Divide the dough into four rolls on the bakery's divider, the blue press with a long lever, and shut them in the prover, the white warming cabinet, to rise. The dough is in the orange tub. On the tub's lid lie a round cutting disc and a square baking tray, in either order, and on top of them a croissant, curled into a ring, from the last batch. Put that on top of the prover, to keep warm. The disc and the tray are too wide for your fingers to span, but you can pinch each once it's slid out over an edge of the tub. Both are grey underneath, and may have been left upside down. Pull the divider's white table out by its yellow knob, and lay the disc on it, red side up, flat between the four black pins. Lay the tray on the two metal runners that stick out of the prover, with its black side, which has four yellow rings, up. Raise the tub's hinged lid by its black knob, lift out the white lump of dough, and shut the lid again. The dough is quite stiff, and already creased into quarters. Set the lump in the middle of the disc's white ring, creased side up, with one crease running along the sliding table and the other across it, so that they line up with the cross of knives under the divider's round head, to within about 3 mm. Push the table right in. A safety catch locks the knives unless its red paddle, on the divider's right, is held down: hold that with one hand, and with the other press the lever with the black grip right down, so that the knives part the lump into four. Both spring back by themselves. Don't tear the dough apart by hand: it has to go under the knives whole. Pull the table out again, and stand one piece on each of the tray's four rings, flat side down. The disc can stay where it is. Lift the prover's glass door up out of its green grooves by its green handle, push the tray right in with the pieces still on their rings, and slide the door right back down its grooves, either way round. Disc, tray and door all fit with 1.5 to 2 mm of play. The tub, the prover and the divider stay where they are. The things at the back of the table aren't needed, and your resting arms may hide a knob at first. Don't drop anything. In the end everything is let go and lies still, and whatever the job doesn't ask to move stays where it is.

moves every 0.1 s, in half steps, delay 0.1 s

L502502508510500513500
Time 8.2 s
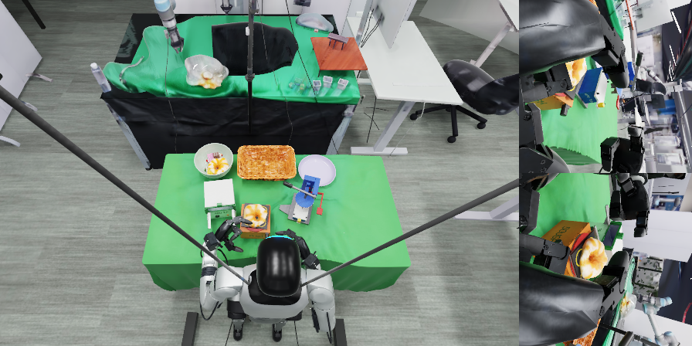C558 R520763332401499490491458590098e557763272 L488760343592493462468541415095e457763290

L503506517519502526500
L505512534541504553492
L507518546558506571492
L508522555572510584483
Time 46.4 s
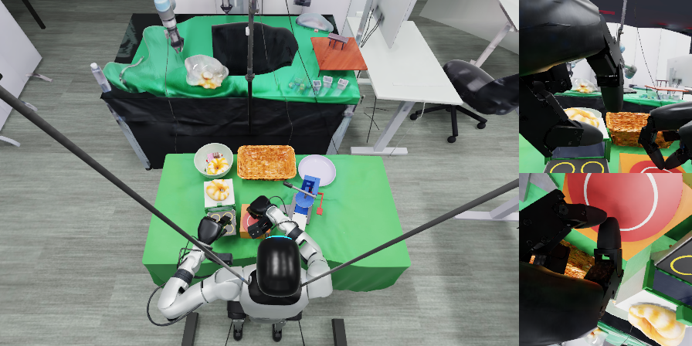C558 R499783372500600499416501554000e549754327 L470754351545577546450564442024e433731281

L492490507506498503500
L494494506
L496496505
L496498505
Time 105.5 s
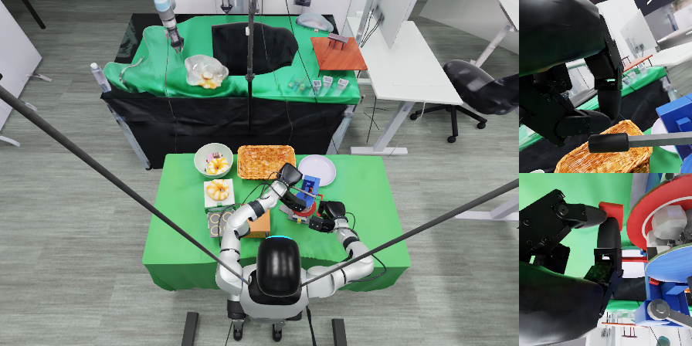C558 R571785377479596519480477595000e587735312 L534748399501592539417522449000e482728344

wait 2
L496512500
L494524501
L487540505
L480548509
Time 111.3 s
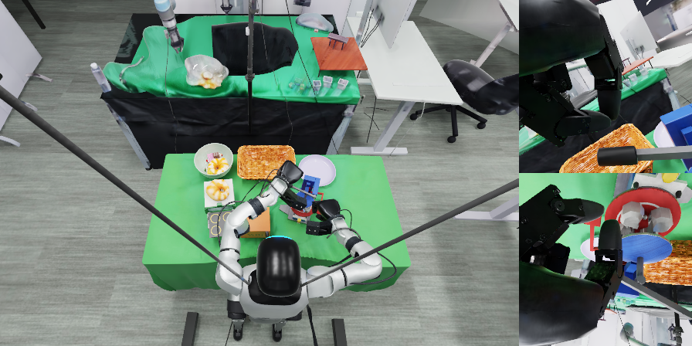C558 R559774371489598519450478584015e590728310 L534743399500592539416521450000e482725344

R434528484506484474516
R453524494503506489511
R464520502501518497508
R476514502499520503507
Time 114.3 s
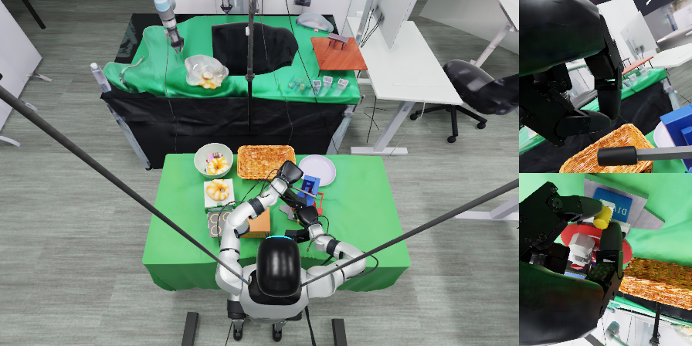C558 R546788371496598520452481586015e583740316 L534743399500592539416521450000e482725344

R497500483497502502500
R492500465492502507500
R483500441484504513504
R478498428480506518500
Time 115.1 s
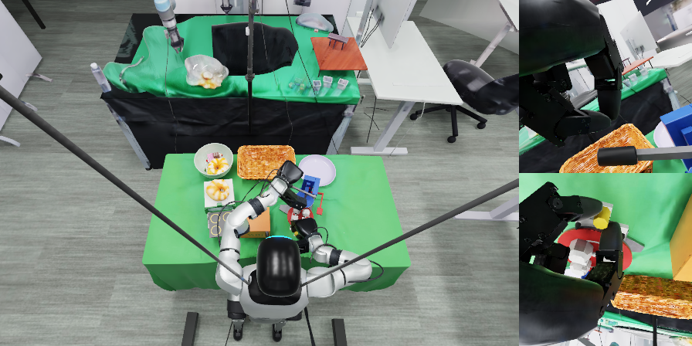C558 R541788354484599506456487589015e587740309 L534743399500592539416521450000e482725344

R486496450488506511500
R490496462490504508500
R495496475494502506500
R495496478494502506500e502504483
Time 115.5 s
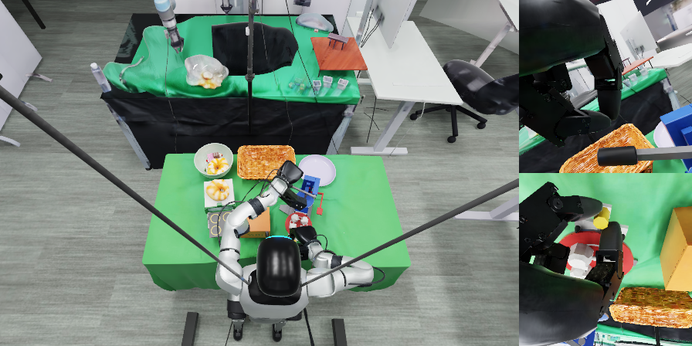C558 R539788346478598499460492591015e588741305 L534743399500592539416521450000e482725344

R496498484e501506486
R496496493
R498496497
R497496495
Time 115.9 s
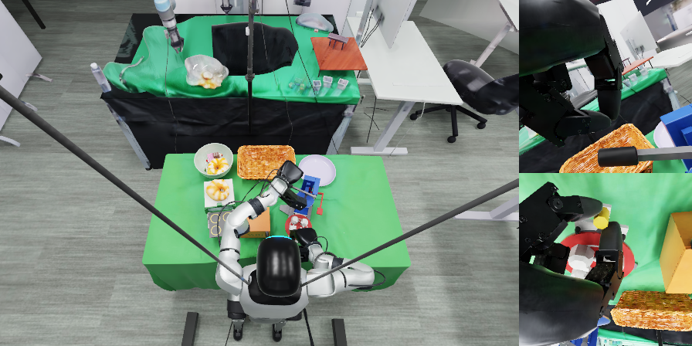C558 R538788344477597497461493592015e588741304 L534743399500592539416521450000e482725344

R495498496
R496496497
R496496497
R496498497
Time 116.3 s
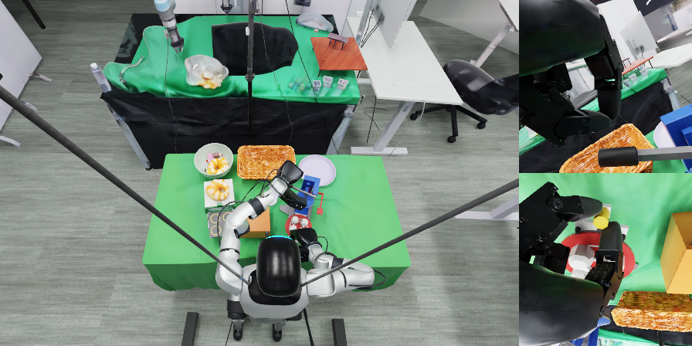C558 R539788344477597497462494592015e588741304 L534743399500592539416521450000e482725344

R496498497
R496498497
R495498498501498502522
R495498498499498503522
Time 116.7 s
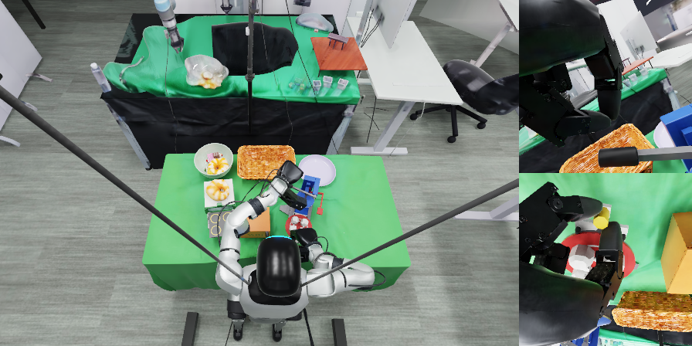C558 R539788343477597497462493592015e588741303 L534743399500592539416521450000e482725344

R498480501500498500515
R508464502498502497511
R517452506495502496508
R524450510492504498506
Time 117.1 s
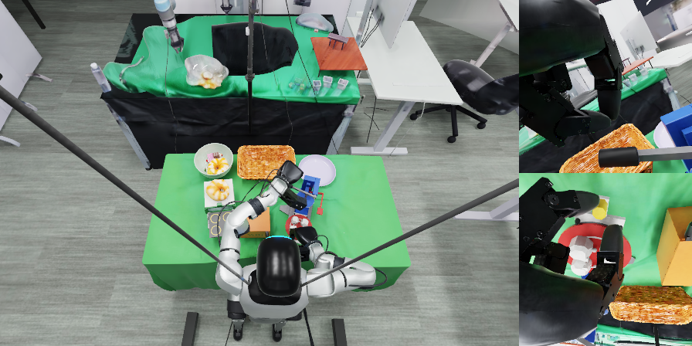C558 R538783344477597498460492591025e589738304 L534743399500592539416521450000e482725344

R550462520487504493505
R573472528483506491505
R598476532487506489505 L507508484498504501500
R610474533494506490505 L513514470495508503500
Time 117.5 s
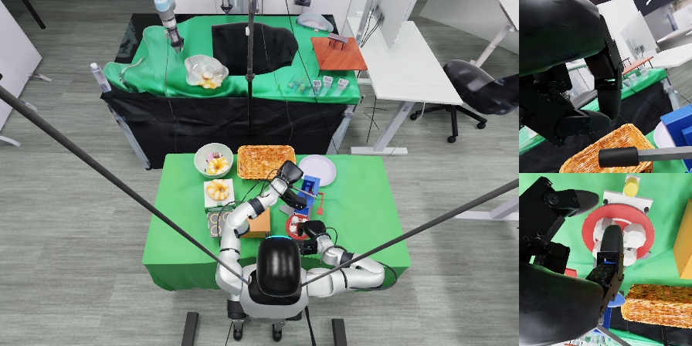C558 R548776347482598492461500592026e592728302 L534743399500592539416521450000e482725344

R623466528511508491505 L521532447494514506520
R629462522524510494500 L524550432493518508520
R622458514538512495500 L524566427495518507534
R608458513546514497500 L524574427496516505529
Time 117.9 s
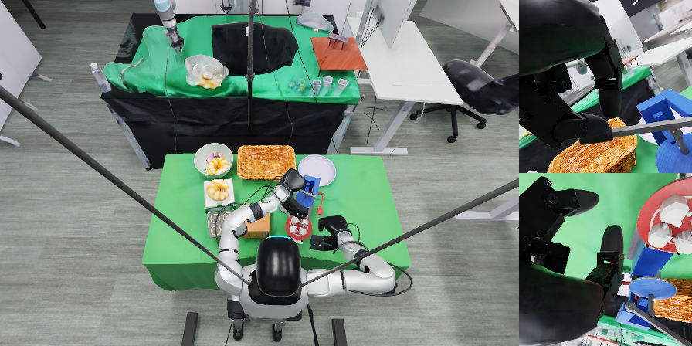C558 R572770350491600503464494593027e592712296 L538750388501594534411516457013e480730343

R584468506541516500500 L521584427497508502534
R568476503532516500500 L523590426497504499527
R545486503518514499500 L519582432498500497520
R531494503508512498500 L514574439498498497513
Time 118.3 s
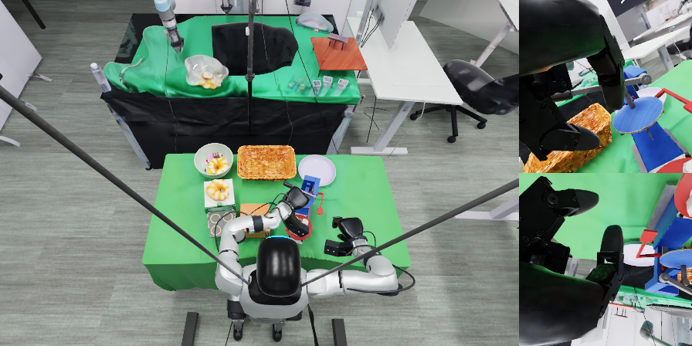C558 R581766350491597523467476591027e590706294 L541764377501595530410514459036e479737341

R523498503501510497500 L509554454499498498509
R523498503501508497500 L505538468500498500507
R523498503500508496500 L507518480502500499506
R523498503500508496500 L507510487501500497506
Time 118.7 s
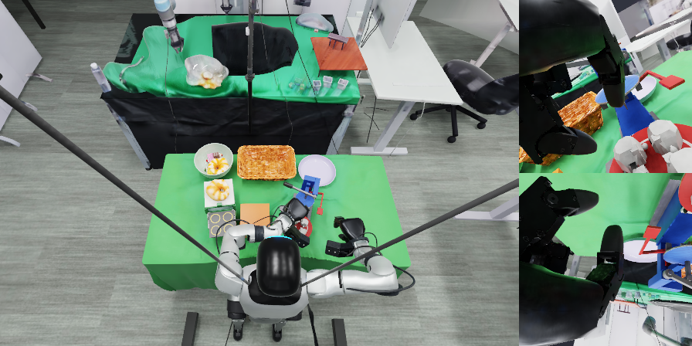C558 R582766351491596525468474591027e590706294 L541773370500596529411514457042e480744338

R517500502501508497500 L504504491501502497505
R513500502 L504504491499502498505
R507500501 L506504490500502500505
L505504493
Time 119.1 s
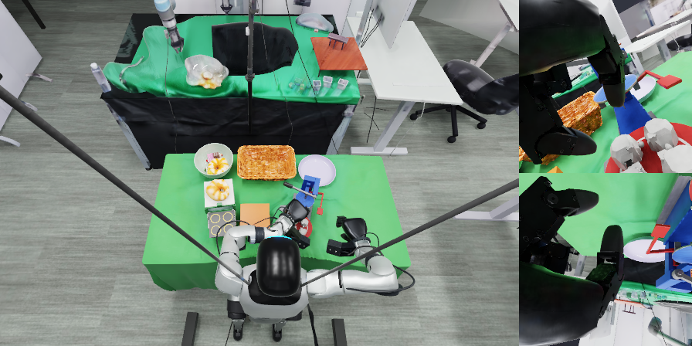C558 R584766351493597525471474592027e590705294 L541773370501595530411515457043e480744337

L502504495
L501502497
hold
hold
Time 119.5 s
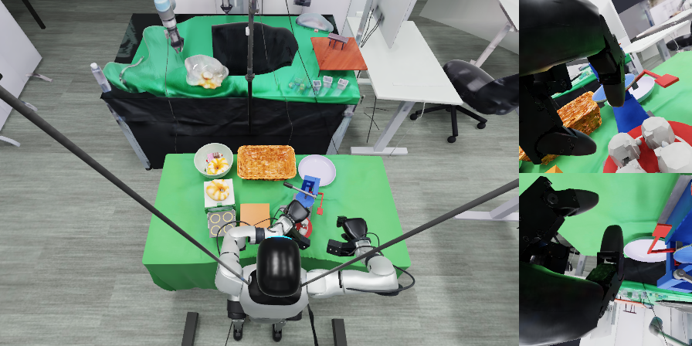C558 R584766351493596525471474592027e590705294 L541774369501595530411514457043e480745337

hold
L501518502500504500500
L500536504
L498548505
L498548505
L498540505
